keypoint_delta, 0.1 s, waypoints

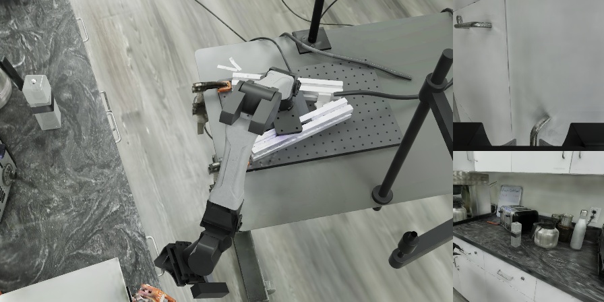R -153 1267 506, -67 71 -23, -66 -71 -26, 29. Camera 1334, 0 84 54, 100 0 0

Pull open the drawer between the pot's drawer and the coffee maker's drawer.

R499498496495495494502500497
